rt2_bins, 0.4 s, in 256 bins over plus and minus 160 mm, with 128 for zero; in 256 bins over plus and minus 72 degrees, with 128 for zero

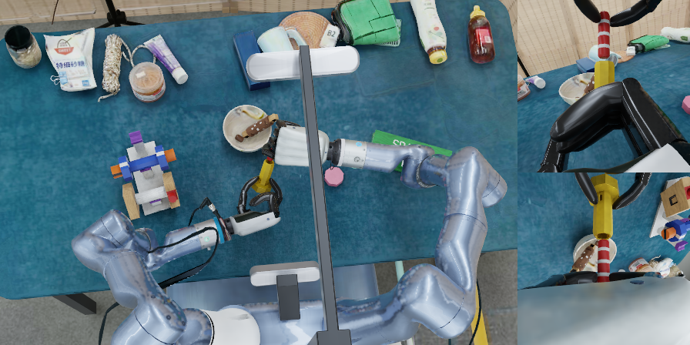R 412 -12 182, 41 44 -80, -16 90 41, 13, tips -5 99 110, -22 108 141, -25 79 89, -39 79 74, -58 82 68. L 358 17 106, 97 -21 -11, -23 -95 -19, 23, tips 3 97 119, 24 116 143, 24 77 86, 39 75 74, 56 75 66. Camera -133 70 1474, 35 -3 -94, -8 -100 0

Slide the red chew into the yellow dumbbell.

0 122 132 118 128 128 128 255 128 128 128 128 128 128 128 128 128 128 128 128 128 128 128 128 128 128 128 128 128 255 128 128 128 128 128 128 128 128 128 128 128 128 128 128 128
